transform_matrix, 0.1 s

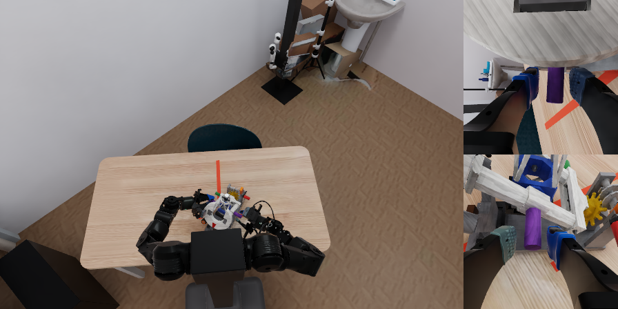R 223 -93 121, 52 71 -47, 83 -56 6, 31. L 305 33 127, 21 -91 -35, -38 26 -89, 31. Camera -162 -38 1334, 50 -3 -86, -8 -100 -1
right matrix: 0.223 0.826 0.518 0.223 0.418 -0.561 0.714 -0.093 0.881 0.058 -0.470 0.121; gripper: 0.031
left matrix: -0.902 -0.379 0.207 0.305 -0.317 0.257 -0.913 0.033 0.293 -0.889 -0.352 0.127; gripper: 0.031

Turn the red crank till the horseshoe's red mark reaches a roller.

right matrix: 0.224 0.828 0.515 0.222 0.421 -0.559 0.714 -0.096 0.879 0.056 -0.474 0.120; gripper: 0.032
left matrix: -0.897 -0.379 0.227 0.309 -0.339 0.260 -0.904 0.041 0.283 -0.888 -0.362 0.126; gripper: 0.032
